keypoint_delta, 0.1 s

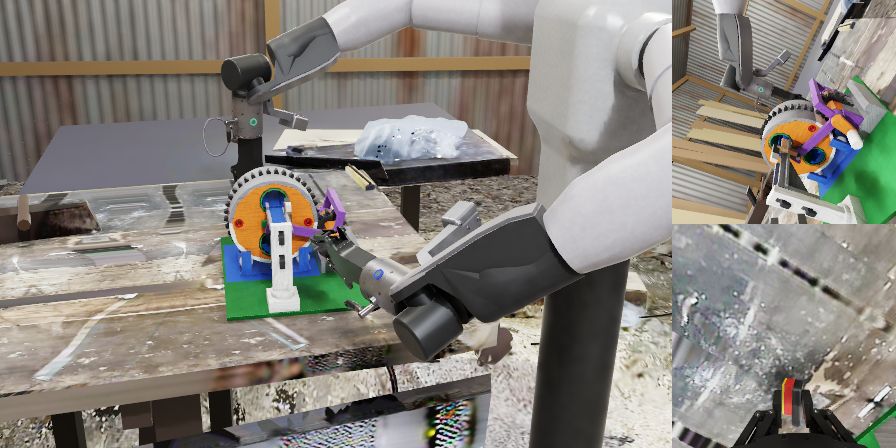R -168 491 1401, -4 100 6, 71 7 -70, 18. L -18 403 966, -51 5 86, 37 91 17, 17. Camera 531, 0 36 93, 100 0 0

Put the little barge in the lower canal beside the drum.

R509496510515501491485499511 L500500500499496500502504501
